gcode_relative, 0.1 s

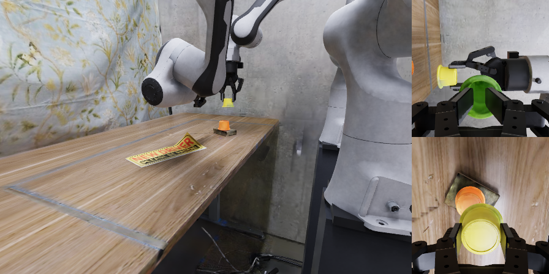R 458 -219 170, -1 2 -100, -100 -3 1, 39. L 483 -31 220, 2 -100 -1, 1 -1 100, 20. Camera 119 753 254, 41 -88 -25, -91 -42 0

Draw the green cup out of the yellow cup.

T1 G91 G1 X2.3 Y-0.7 Z-4.7 A0.2 B0.0 C-0.1 S0.0
T2 G91 G1 X0.0 Y0.0 Z0.0 A0.0 B0.0 C0.0 S50.2
